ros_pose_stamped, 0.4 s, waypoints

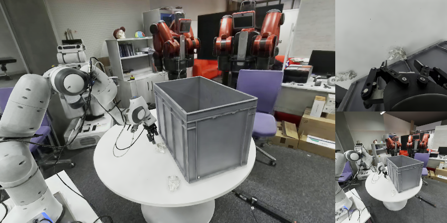R 674 1 92, 24 -13 -96, 81 58 12, 87. Camera 57 -757 742, 64 65 -41, 68 -73 -7
pose: {position: {x: 0.6738, y: 0.0008, z: 0.0924}, orientation: {x: 0.458, y: 0.878, z: -0.002, w: 0.138}}
gripper: {position: 0.0865}

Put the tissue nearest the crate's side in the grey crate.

pose: {position: {x: 0.6760, y: 0.0033, z: 0.0427}, orientation: {x: 0.339, y: 0.931, z: -0.023, w: 0.136}}
gripper: {position: 0.0867}
